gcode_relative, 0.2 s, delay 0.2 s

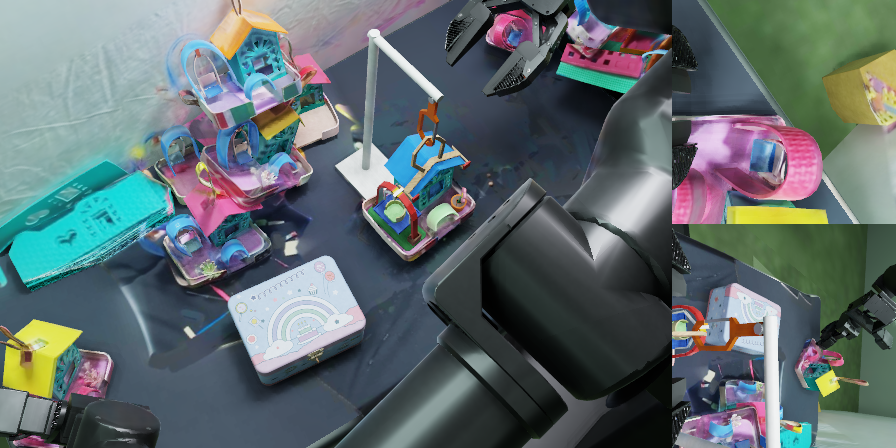R 304 -98 305, 6 86 -50, 99 -9 -4, 58. L 371 592 46, 34 30 -89, 65 -76 -1, 20. Camera -22 469 1084, 33 -33 -89, -70 -71 0

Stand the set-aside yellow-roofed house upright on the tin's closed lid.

T1 G91 G1 X0.0 Y0.0 Z0.0 A0.0 B0.0 C0.0 S58.4
T2 G91 G1 X1.7 Y-0.8 Z-7.0 A0.0 B0.0 C0.0 S19.1
